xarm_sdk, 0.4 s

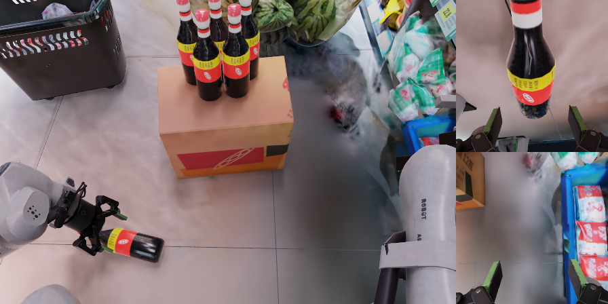R 350 -355 378, 47 1 -88, 2 -100 0, 87. L 280 362 94, -10 -48 -87, 97 -23 2, 88. Camera 3 4 987, 52 6 -85, 3 -100 -5
right.set_servo_cartesian([350.4, -355.1, 377.9, 180.0, -27.9, 1.2])
right.set_gripper_position(849)
left.set_servo_cartesian([279.9, 362.3, 93.8, 178.9, 29.1, 76.0])
left.set_gripper_position(850)

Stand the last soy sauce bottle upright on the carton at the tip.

right.set_servo_cartesian([350.4, -355.2, 378.0, 180.0, -27.9, 1.2])
right.set_gripper_position(850)
left.set_servo_cartesian([282.7, 379.0, 91.9, 180.2, 28.2, 77.9])
